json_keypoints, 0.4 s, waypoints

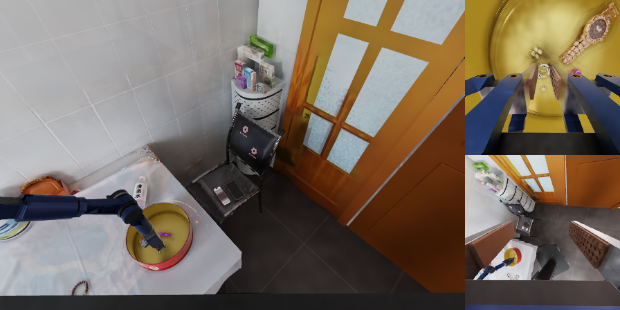R 247 -510 760, 55 0 -84, -54 -76 -36, 75. L 375 323 36, 7 -1 -100, 80 60 4, 19. Base. Camera 26 1 1013, 66 1 -75, 0 -100 -1
{"right": {"points": [180.8, -510.2, 860.0, 272.4, -473.6, 776.8, 220.8, -545.9, 742.6]}, "left": {"points": [367.2, 324.7, 155.9, 390.6, 334.5, 37.1, 359.6, 311.4, 35.3]}, "base": [0.0, 0.0, 0.000]}

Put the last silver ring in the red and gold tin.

{"right": {"points": [180.8, -510.3, 860.1, 272.3, -473.7, 776.7, 220.7, -546.1, 742.6]}, "left": {"points": [368.3, 315.9, 148.4, 398.1, 328.8, 30.0, 356.5, 297.6, 27.5]}}
